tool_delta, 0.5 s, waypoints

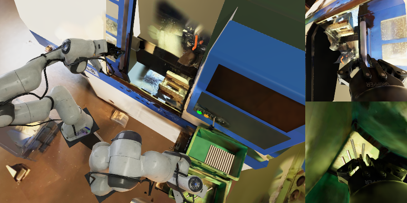R 212 1373 56, 4 100 3, -25 -2 97, 20. L -180 970 763, 64 64 42, -60 7 80, 24. Camera 1417, 0 91 41, 100 0 0

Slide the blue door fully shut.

R504503405501500501501 L482393534501500500476
